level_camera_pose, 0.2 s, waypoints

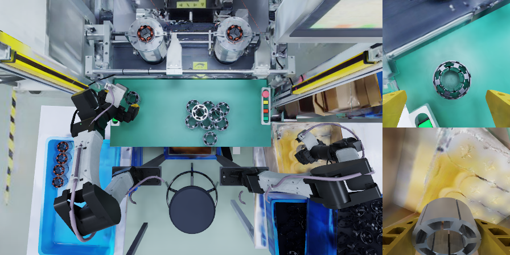R 518 926 -67, -3 100 -3, 84 4 55, 60. L -268 797 144, 28 80 53, 88 0 -47, 93. Camera 1078, 0 100 5, 100 0 0
R629732233497600497584504555060 L433699286528580553588500453093

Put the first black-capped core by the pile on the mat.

R630732233498600497584504555055 L435696287532577555586499450094
